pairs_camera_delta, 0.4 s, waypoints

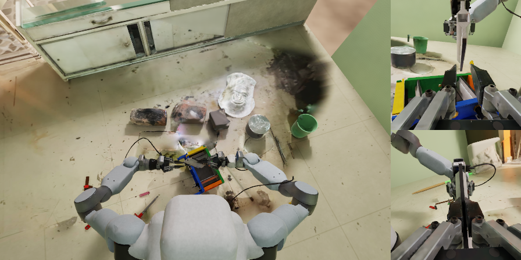R 18 179 1221, -100 0 0, 0 -83 56, 5. L -74 201 1253, 100 0 0, 0 83 -56, 19. Camera 1509, 2 -41 -91

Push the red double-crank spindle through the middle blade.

R: position x=+0 y=+0 z=+0 grip=-5 | L: position x=-23 y=+56 z=+69 rotation rx=-12.6 ry=-20.7 rz=-1.6 grip=+2
